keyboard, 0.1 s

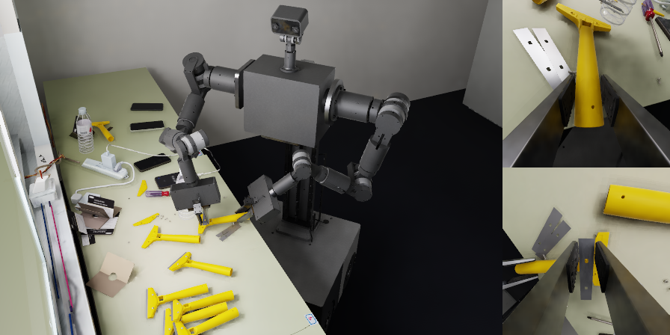R -167 1201 1426, 20 98 -2, -98 20 -4, 18. L -40 1235 1491, -73 69 3, -20 -26 95, 27. Base. Camera 1258, 0 56 83, 100 0 0

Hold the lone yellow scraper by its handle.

R> f1 w1 x4 L> x12
